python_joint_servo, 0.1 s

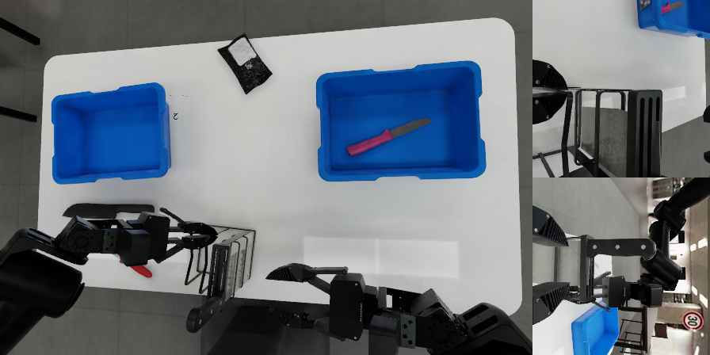R joints -3 -68 43 -104 -41 -26 50, 283 -128 221, 2 98 -20, 100 -2 -2, 41. L joints -22 40 -45 -108 0 28 -61, 352 27 111, -8 -69 -72, -99 10 1, 2. Camera 450 -200 702, 4 18 -98, 1 -98 -18
right.servo_j([-0.052, -1.187, 0.754, -1.814, -0.723, -0.450, 0.881])
right.gripper.move(0.041)
left.servo_j([-0.377, 0.692, -0.784, -1.884, 0.003, 0.494, -1.064])
left.gripper.move(0.002)

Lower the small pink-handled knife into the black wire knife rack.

right.servo_j([-0.137, -1.199, 0.727, -1.799, -0.698, -0.350, 0.935])
right.gripper.move(0.042)
left.gripper.move(0.000)
